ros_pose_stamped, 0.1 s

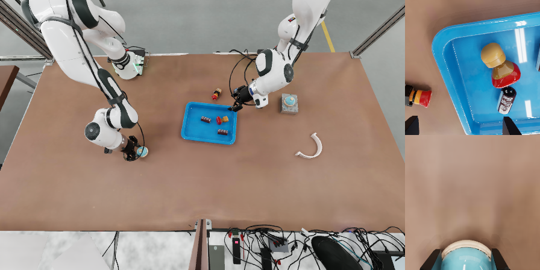R 598 -376 23, 0 12 -99, -100 -1 0, 55. L 342 177 145, -13 -51 -85, 96 -28 3, 88. Camera 816 24 948, -33 -1 -94, 0 100 -1
right_pose: {position: {x: 0.5984, y: -0.3763, z: 0.0230}, orientation: {x: -0.711, y: 0.701, z: 0.043, w: 0.045}}
right_gripper: {position: 0.0547}
left_pose: {position: {x: 0.3421, y: 0.1773, z: 0.1445}, orientation: {x: 0.772, y: 0.575, z: -0.209, w: 0.172}}
left_gripper: {position: 0.0876}

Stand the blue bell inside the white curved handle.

right_pose: {position: {x: 0.5994, y: -0.3772, z: 0.0381}, orientation: {x: -0.711, y: 0.701, z: 0.042, w: 0.044}}
right_gripper: {position: 0.0148}
left_pose: {position: {x: 0.3461, y: 0.0763, z: 0.1591}, orientation: {x: 0.687, y: 0.663, z: -0.214, w: 0.206}}
